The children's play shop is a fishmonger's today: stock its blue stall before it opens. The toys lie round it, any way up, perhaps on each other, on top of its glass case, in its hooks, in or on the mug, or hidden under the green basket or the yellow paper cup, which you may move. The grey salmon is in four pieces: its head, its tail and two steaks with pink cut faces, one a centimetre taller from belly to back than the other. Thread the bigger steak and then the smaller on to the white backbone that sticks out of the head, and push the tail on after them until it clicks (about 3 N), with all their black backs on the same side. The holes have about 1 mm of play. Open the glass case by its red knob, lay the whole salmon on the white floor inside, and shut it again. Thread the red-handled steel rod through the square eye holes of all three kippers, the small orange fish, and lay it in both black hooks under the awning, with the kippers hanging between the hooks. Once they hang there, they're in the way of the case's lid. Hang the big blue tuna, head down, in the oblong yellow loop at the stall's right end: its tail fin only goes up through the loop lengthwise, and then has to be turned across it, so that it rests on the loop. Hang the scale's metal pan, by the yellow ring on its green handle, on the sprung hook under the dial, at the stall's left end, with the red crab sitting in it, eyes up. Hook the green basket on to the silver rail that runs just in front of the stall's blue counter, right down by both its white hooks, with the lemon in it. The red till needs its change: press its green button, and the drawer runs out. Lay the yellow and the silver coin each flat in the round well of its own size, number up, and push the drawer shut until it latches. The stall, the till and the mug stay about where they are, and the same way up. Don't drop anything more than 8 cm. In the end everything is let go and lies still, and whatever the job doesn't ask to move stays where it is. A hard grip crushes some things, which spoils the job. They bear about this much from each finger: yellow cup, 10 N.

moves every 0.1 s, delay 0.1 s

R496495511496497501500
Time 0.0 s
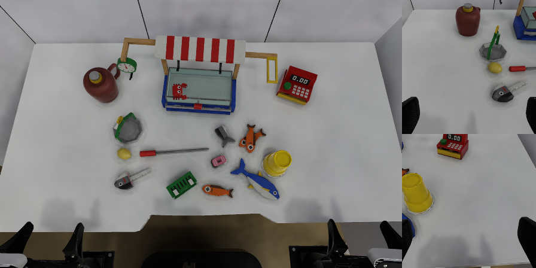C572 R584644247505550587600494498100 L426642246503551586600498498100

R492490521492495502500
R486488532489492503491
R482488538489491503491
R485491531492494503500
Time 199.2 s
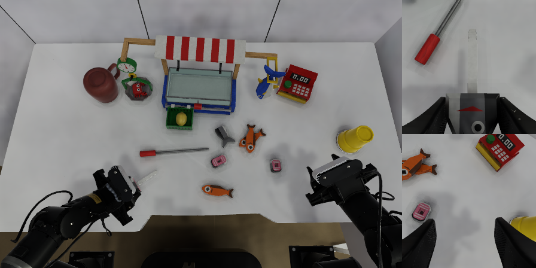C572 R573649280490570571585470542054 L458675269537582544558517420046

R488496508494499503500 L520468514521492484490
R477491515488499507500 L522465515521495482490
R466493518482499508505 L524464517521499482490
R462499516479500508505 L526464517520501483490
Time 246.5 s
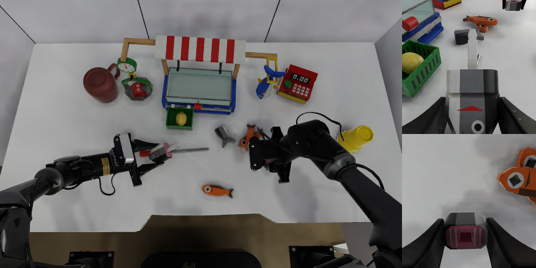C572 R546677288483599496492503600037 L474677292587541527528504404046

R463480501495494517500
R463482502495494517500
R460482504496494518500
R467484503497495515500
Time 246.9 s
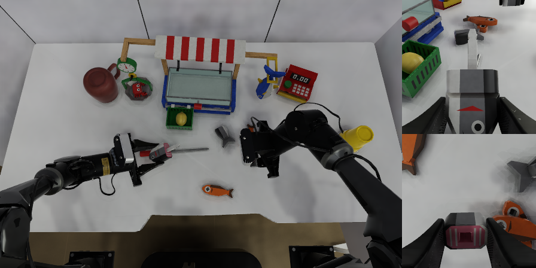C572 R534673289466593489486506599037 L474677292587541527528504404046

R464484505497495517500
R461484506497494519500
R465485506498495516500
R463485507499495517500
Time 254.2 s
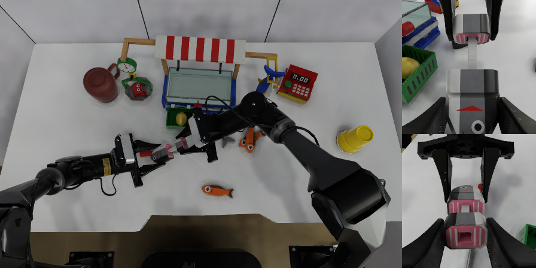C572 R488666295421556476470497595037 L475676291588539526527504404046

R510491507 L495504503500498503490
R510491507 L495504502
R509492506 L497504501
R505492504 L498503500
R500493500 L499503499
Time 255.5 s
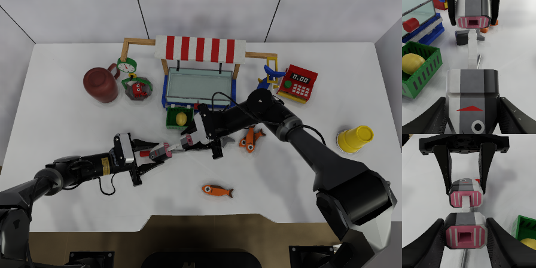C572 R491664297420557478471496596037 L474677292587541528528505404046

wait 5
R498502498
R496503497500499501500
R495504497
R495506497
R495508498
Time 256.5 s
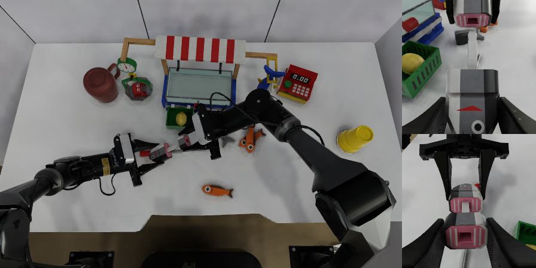C572 R490663296420555478470496595037 L474677292587541528528505404046

R495510499
R495512500
R495512501
R497511502
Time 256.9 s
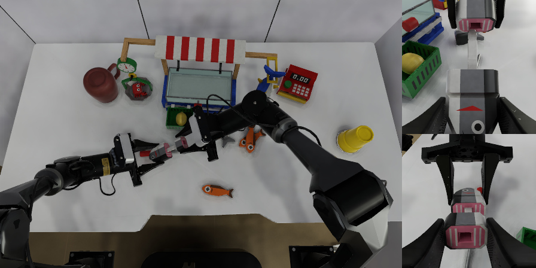C572 R488664295420555477470496595037 L474677292587541528528504404046

R497509502
R498509501 L501498500
R498508501 L501498500
R498508501 L501498500
R498508501 L501498500
R498508501 L501498500
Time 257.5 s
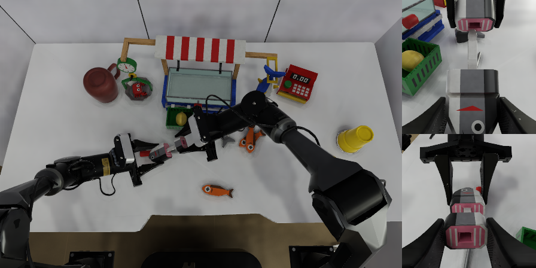C572 R488665295420555477470496595037 L474678292586542528529504404046

R499506500 L501497499
R500505500 L502497499
R500504499 L503496499
R500504499 L503496499
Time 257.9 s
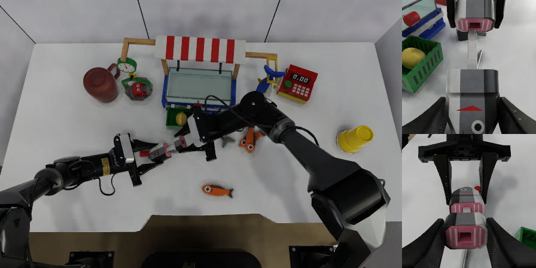C572 R487665296420555478471495595037 L473678292586543528529504404046

R500504499 L503496499
R500504498 L502497499
R500503498 L502497499
R500503499 L502496499
R500502499 L502496499
R500502499 L502496499
R500502499 L502497499
R500502499 L502497499
L502497500
L502497500
L502497500
R504498501 L502497500
R508496502 L502497500
R510495503 L502497500
R511494503
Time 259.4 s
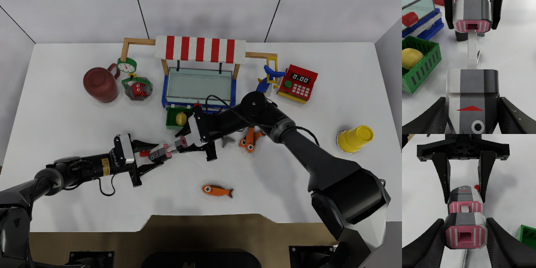C572 R488666296420555478471496596037 L474677292587541527528504404046

R511492502 L498501502
R510491505 L495505503
R510492507 L493507504499498503490
R510492507 L493507504499498503490
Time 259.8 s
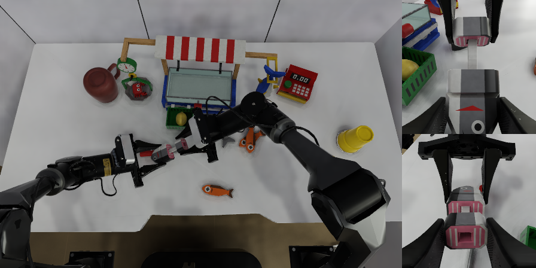C572 R488666294420555476469497595037 L476676291589538526526503404046

R510492507 L493507504500498503490
R510492507 L494507503499498503490
R510492507 L495506503499498503490
R509492506 L495506502499498502490
R507493504 L497504501
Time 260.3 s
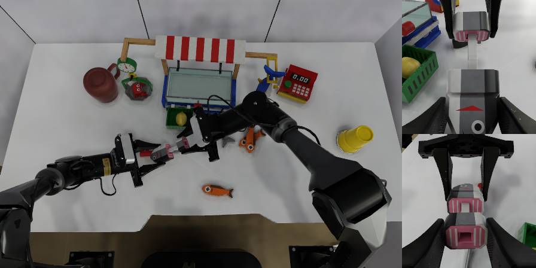C572 R490666296420556477470496595037 L475677292588540527527504404046

R502494501 L499503500
R498493497 L500503499
R497493497 L500502499
R497495497 L501502499
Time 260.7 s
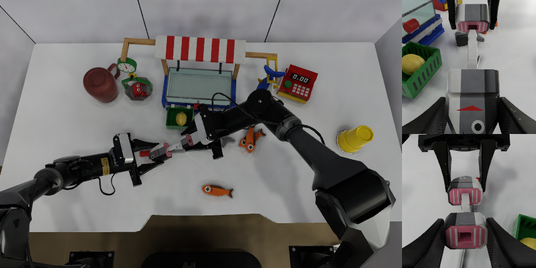C572 R492665297421557478470496595037 L474677292587540528528504404046

R497497498 L501502499
R497498500 L500502499
R498498500 L500502499
R498498500
R498499500
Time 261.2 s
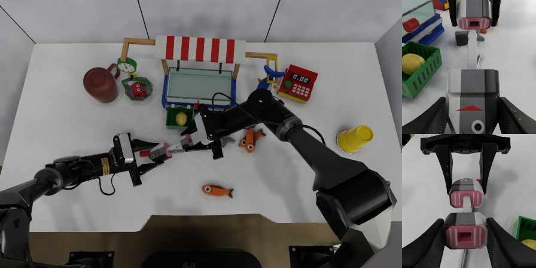C572 R491664297420556478470496595037 L474677292587540528528504404046

hold
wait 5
R498501500
R496502499499500500500
R497502499
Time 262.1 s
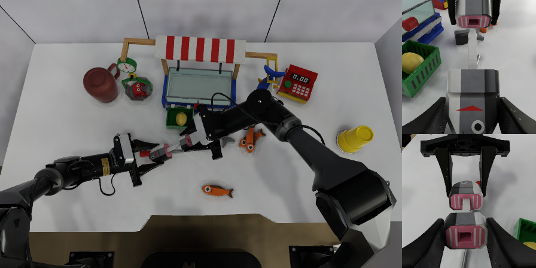C572 R491664296420556477470496595037 L474677292587541527528504404046

R498502500
R499503501
R500503501
R500504501
R500504501
R500504501
R500503501
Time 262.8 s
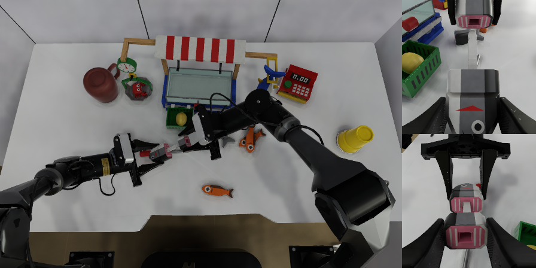C572 R490664296420555477470496595037 L474677292587541527528504404046

R500502501
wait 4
R499501501
R498503501
R496504500
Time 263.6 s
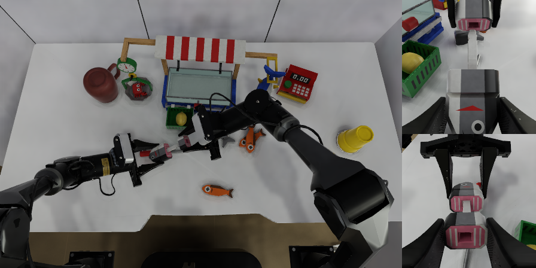C572 R490665296420555477470497595037 L474677292587541527528504404046

R495505499
R494504499
R493505499
R495504499
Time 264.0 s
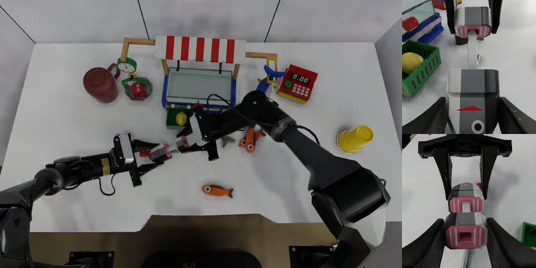C572 R488666296420555477470497595037 L474677292587541527528504404046

R498502500
hold
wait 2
R495503499
R490506498
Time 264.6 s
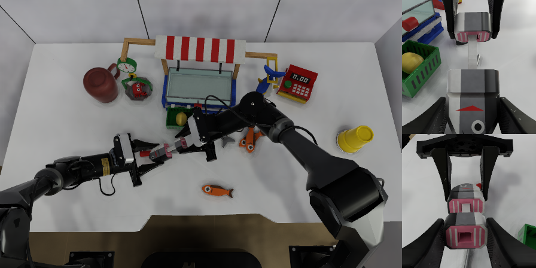C572 R487667295420556477471497596037 L474677292587541527528504404046

R491506497
R490506497
R491505498
R491506498
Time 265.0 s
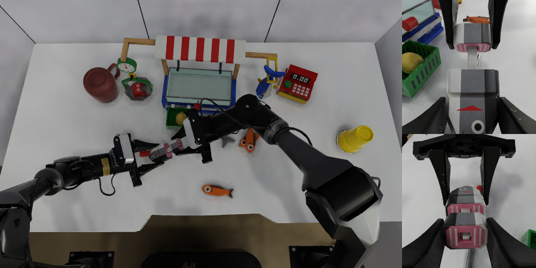C572 R484669295420556477471498596037 L474677292587541527528504404046

R493504499
R493504499
R493504499501500501500
R492504498
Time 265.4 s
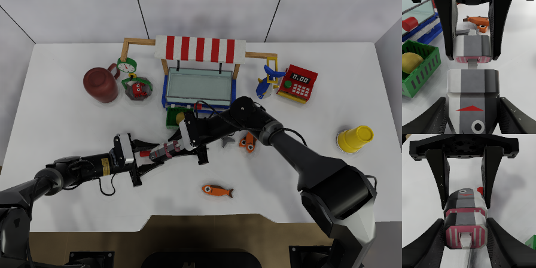C572 R482670294420556477471498596037 L474677292587541527528504404046

R494504499
R496503498
R498502498
hold
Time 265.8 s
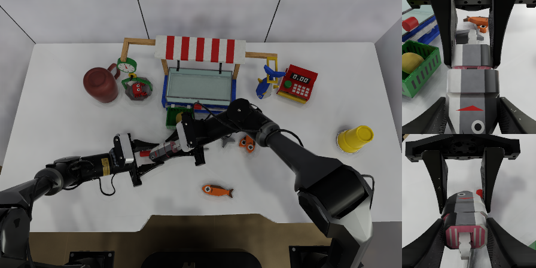C572 R481671294420555478471497596037 L474677292587540527528504404046

hold
hold
R500501499500500500514
R500501499499500500510
R500501499499500500505
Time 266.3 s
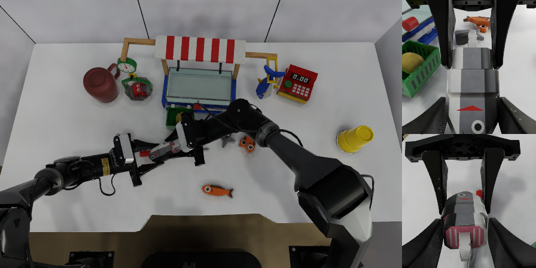C572 R480671294419555478471496596048 L474677292587540527528504404046

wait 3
R509496502
R518490504
R524485505
R529480506
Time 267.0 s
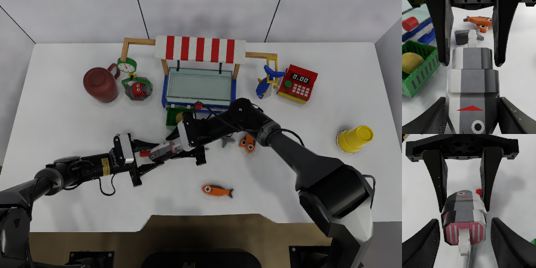C572 R483670295419555478471497596047 L474677292587540527528504404046

R521484503 L489500501506501506490
R512490500 L478501503512501511490
R506494498 L470501505517501516490
R504496497 L466501506519501518490
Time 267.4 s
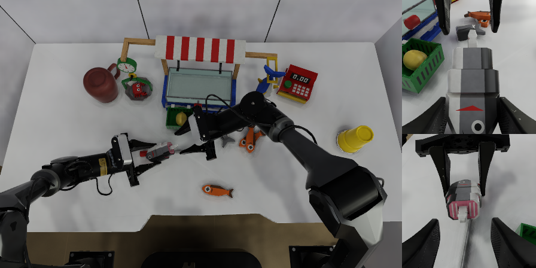C572 R488667297419555478471497596047 L469677293584545531527515405046

R503496497 L465501507518501519490
R503495498 L465500507518501520490
R503496499 L464500508517500520490
R502497499 L464499509517499521490
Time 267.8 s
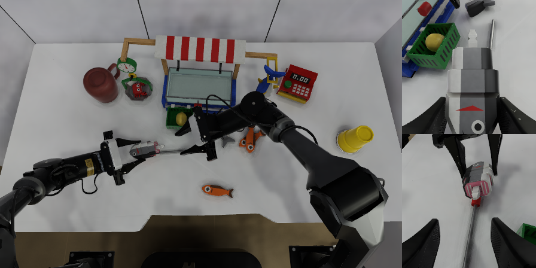C572 R488666296420555477471497596047 L458678295573555540520538410046

R501498500 L463498511516498521490
L462497512516497521490
L461496513516497521490
L460494514515496522490
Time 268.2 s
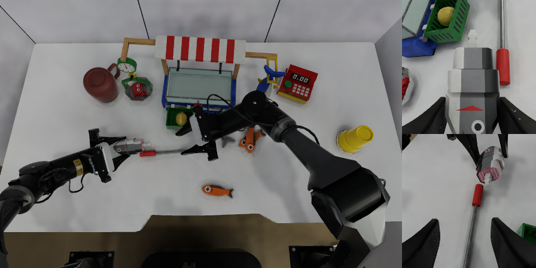C572 R488666296420555477471497596047 L446677299559562552511557419046

L458490515515494522490
L456487517514492521490
L469490512510494514490
L471484514510491510490
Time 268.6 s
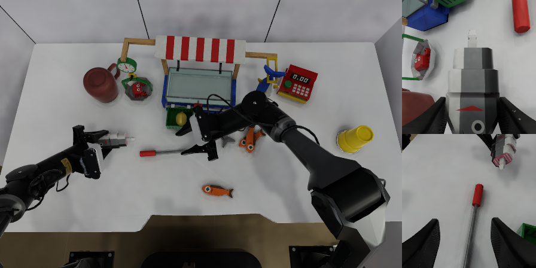C572 R488666296420555477471497596047 L433675303541566563501569428046

L470477517511487507490
L472476517510487505490
L469474518510484504490
L467470519511483503490
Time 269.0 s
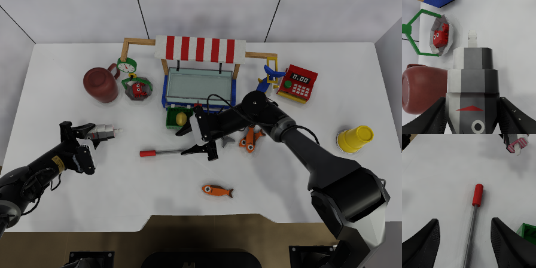C572 R488666296420555477471497596047 L426670306529562573505575434046

L470472517510484503490
L468470516510483502490
L465469516510481502490
L469472514509484502490
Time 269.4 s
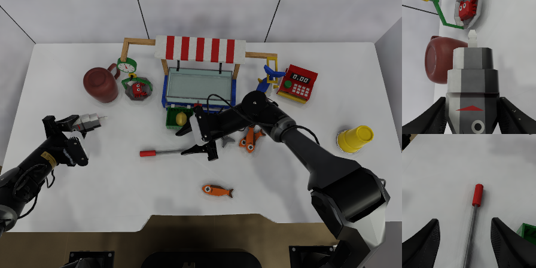C572 R488666296420555477471497596047 L418664310517556581512580442046

L467470512508482502490
L464468511508480502490
L469472509506483501490
R505499504499508497500 L469473508504482502490
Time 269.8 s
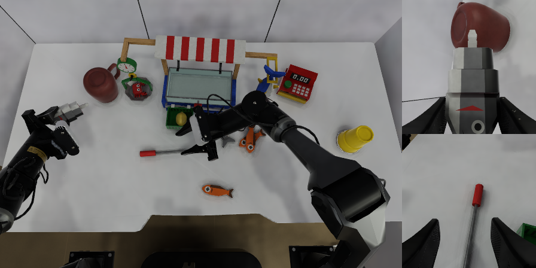C572 R488666296420555477471497596047 L407656314497550586522585452046

R510497508497515494500 L469472507503481503490
R513497510496521493500 L473478505499480500490
R513498512497524493500 L480487503495480496490
R514500511497525494500 L496500502490484489490
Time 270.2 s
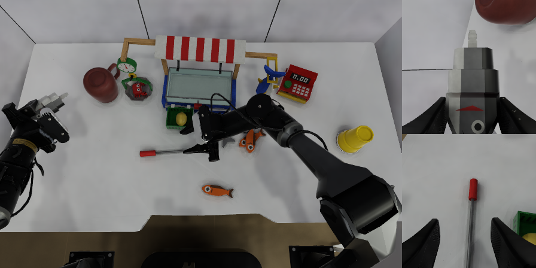C572 R492664297420559489488502599047 L398651315479552583531584455046

R514502510497525494500 L508509502488488485490
R514503509497525495505 L523518501485494482490
R514504508498525495505 L533522500484498481490
R509504506499518497500 L526514500489500487490
